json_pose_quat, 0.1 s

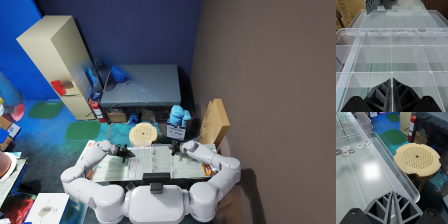R 469 -75 33, 38 67 -64, 87 -50 0, 0. L 391 197 49, 0 -80 -60, -100 0 0, 2. Camera -129 -26 1220, 64 -4 -77, -3 -100 2
{"right": {"position": [0.469, -0.075, 0.033], "rotation": [0.215, -0.784, -0.452, -0.367], "gripper": 0.000}, "left": {"position": [0.391, 0.197, 0.049], "rotation": [0.313, 0.634, -0.633, 0.315], "gripper": 0.002}}

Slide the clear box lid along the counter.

{"right": {"position": [0.467, -0.075, 0.026], "rotation": [0.215, -0.783, -0.454, -0.365]}, "left": {"position": [0.390, 0.195, 0.044], "rotation": [0.315, 0.632, -0.634, 0.314], "gripper": 0.000}}
